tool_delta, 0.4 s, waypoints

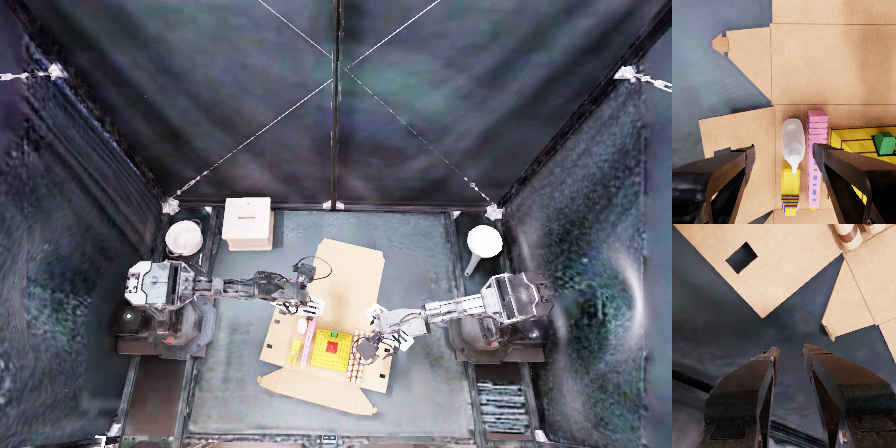R 197 1179 217, 18 98 9, -69 6 73, 15. L -89 1162 253, 1 100 0, 97 -1 -23, 46. Camera 1250, 2 90 43, 100 -2 0

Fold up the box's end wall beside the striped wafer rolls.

R517458494482510541501 L525476512502500499501
